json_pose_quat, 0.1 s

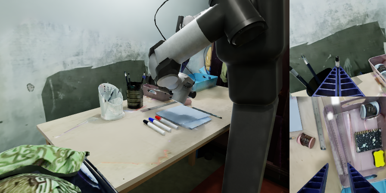R 427 -286 171, 10 24 -97, 91 -42 0, 40. L 510 -34 172, 97 -23 10, -20 -93 -30, 5. Camera -187 873 435, 58 -75 -32, -80 -60 -1
{"right": {"position": [0.427, -0.286, 0.171], "rotation": [0.072, -0.835, -0.535, -0.108], "gripper": 0.040}, "left": {"position": [0.510, -0.034, 0.172], "rotation": [0.025, -0.647, 0.180, -0.741], "gripper": 0.005}}

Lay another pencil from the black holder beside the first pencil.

{"right": {"position": [0.426, -0.286, 0.171]}, "left": {"position": [0.508, -0.037, 0.183], "gripper": 0.000}}
